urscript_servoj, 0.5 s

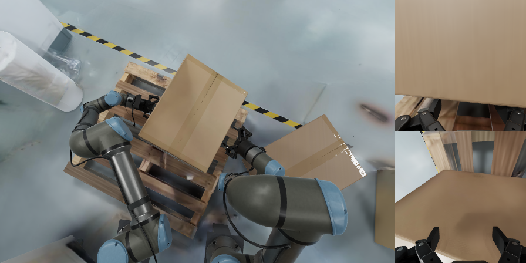R joints -89 -130 -136 37 123 124, 522 -180 306, 53 54 -65, -84 45 -31, 88. L joints -59 -175 -48 -113 40 167, 681 222 89, -12 -96 -24, -98 15 -11, 88. Camera 302 -106 1326, 21 8 -97, 12 -99 -6
servoj([-1.5559, -2.2649, -2.3735, 0.6542, 2.1488, 2.1646]) # right
rq_move(0) # right
servoj([-1.0219, -3.0479, -0.8437, -1.9676, 0.6981, 2.9213]) # left
rq_move(0) # left

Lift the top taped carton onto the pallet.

servoj([-1.0260, -3.0405, -0.8571, -1.8713, 0.7424, 2.8626]) # left
